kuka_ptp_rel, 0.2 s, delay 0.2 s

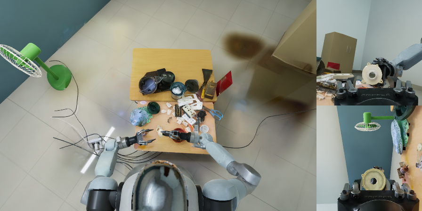R joints -42 49 -28 72 96 -40 -50, 352 -7 124, 12 99 -1, -3 -1 -100, 52. L joints 63 -68 -18 -66 -35 -26 78, 340 49 122, 28 -95 14, -95 -26 16, 69. Camera 76 6 1354, 36 2 -93, 4 -100 0

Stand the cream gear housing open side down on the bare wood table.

R: PTP_REL {A1 -0.03, A2 -0.06, A3 -0.01, A4 0.00, A5 -0.01, A6 0.04, A7 0.01}
R: GRIP(41.4)
L: PTP_REL {A1 -1.26, A2 -1.40, A3 1.47, A4 0.09, A5 1.69, A6 0.51, A7 -1.26}
L: GRIP(67.5)
